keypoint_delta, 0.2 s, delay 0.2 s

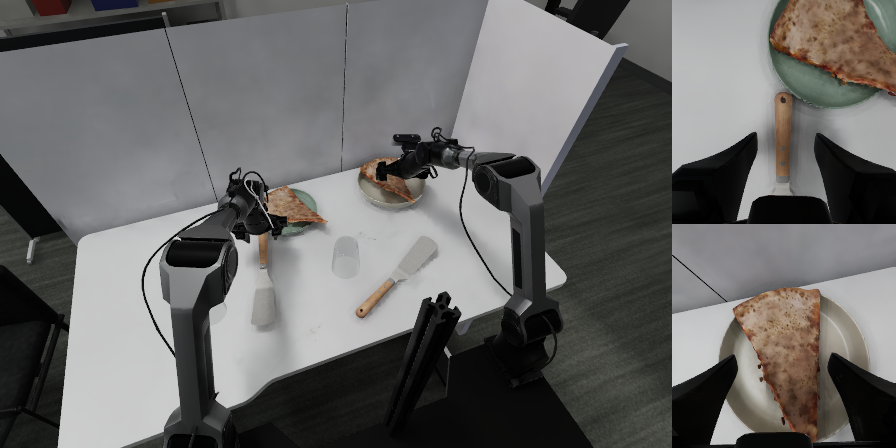R 174 750 864, -26 79 55, 96 15 23, 99. L -194 758 632, -3 96 26, 99 0 14, 60. Camera 822, 0 75 66, 100 0 0

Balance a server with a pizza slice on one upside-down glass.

R500500500496499499505501501 L494507501495500500504500499
